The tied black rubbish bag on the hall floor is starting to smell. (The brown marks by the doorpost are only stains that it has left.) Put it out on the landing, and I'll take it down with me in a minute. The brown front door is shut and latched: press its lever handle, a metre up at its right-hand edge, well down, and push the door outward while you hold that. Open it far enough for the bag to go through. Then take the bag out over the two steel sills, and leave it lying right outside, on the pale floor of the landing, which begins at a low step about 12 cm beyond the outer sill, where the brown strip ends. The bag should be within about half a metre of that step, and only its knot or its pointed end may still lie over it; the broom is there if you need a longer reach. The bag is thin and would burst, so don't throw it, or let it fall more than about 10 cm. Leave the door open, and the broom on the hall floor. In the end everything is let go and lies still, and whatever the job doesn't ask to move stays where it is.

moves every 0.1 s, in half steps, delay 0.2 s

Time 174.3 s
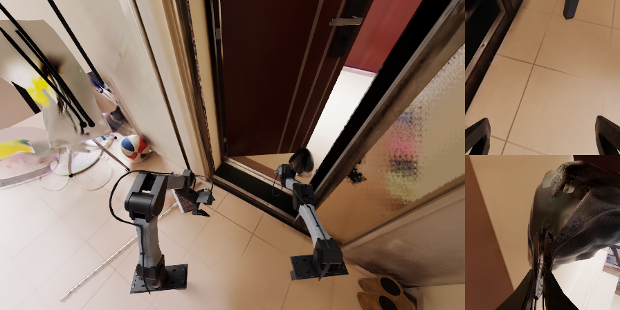C551 R611792444553556563531418547009 L474722347571568482477499403085

R499486510
R500490507
R501492506
R501492506
R499494505
R499492505
R500492507503500501537
R501494506502500499537
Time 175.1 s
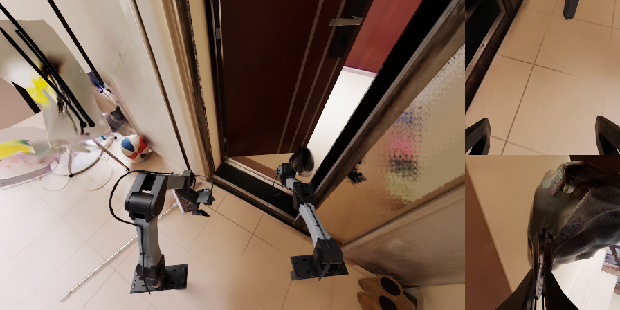C551 R611790445553556563531417547009 L474722347571568482477499403085

R497502502498498501523
R493526488493496504500
R492544477489496504500
R492548474489496504500
R480534461489496504500
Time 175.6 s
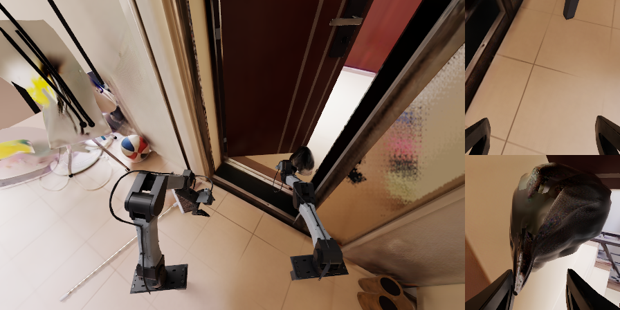C551 R612783449556551566530414541044 L474722347571568482477499403085

R469518446490496503500
R454482436494498506500
R439440445502500508500
R432426445505502513510
R434434436507504517510
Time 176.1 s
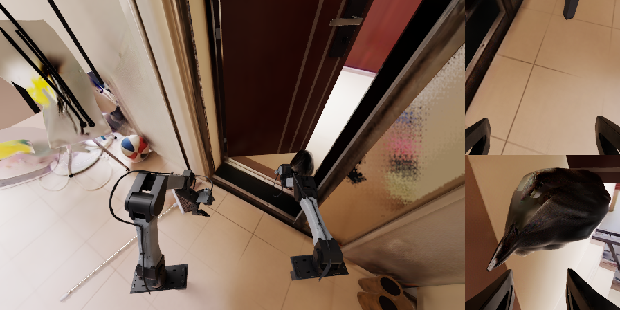C551 R609784440554555564531416546044 L474722347571568482477499403085

R440446426505506520511
R444454419505506520507
R442450423506506522511
R442444427506506522508
R441442430508508523510
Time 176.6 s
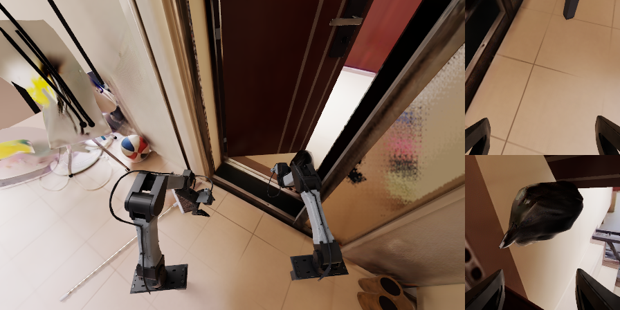C551 R596766429549556567539417541062 L474722347571568482477499403085

R442440432508508523507
R450454436507508521508
R458464443505506518505
R478490457502506512500
R491510468497504506500
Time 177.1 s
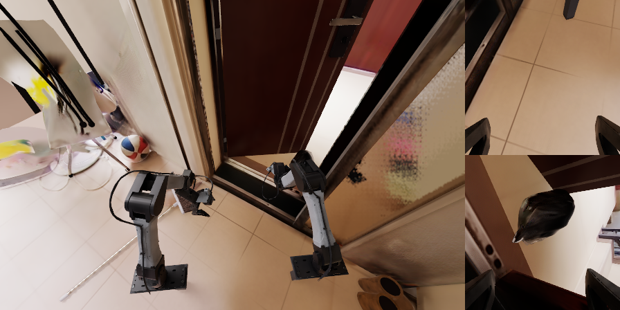C551 R584749418543557570550421535077 L474722347571568482477499403085

R501522477495504503500
R501524478494502501500
R501522478494502501500
R500522479494502501500
R499520482
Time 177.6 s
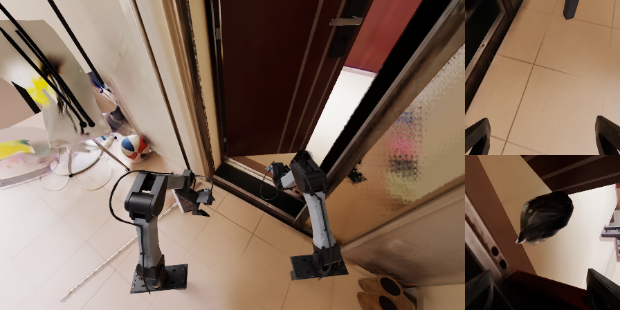C551 R581747416542557570554422532078 L474722347571568482477499403085

R498514488
R500512491
R499510494
R500508496
R502508496
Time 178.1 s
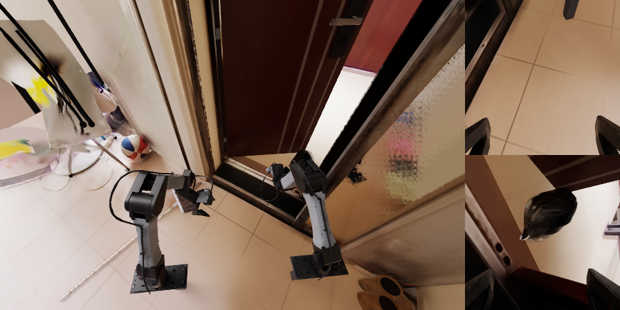C551 R581748414542559569555423533078 L474722347571568482477499403085

R501508497
R501508497
R502508496
R501508497
R501508497
R501508497
R501506497
R501506497
R501506497
R501506497
R501506497
R502504499
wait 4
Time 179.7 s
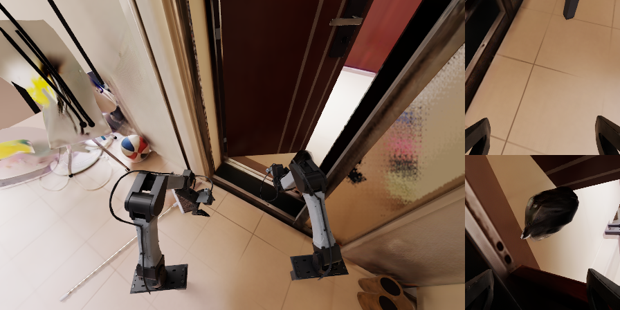C551 R581749414542559569555423533078 L474722347571568482477499403085

hold
hold
hold
hold
hold
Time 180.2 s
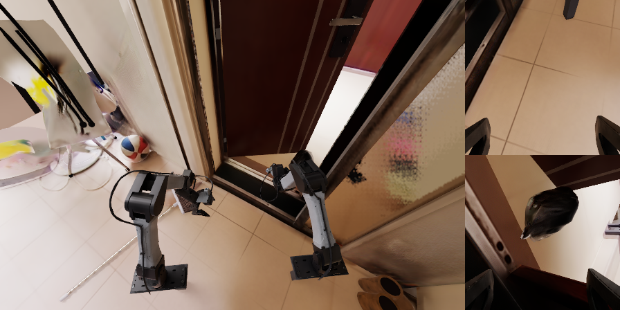C551 R581749414542559569555423533078 L474722347571568482477499403085

hold
hold
hold
hold
hold
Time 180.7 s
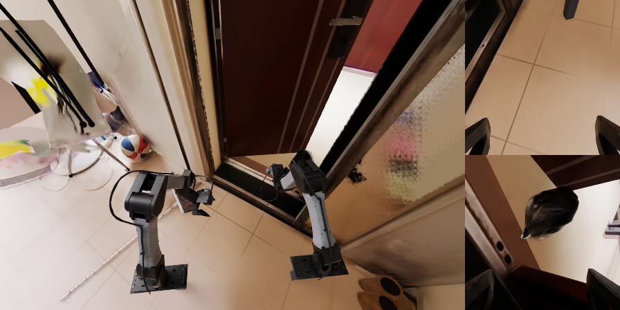C551 R581749414542559569554423533078 L474722347571568482477499403085

done
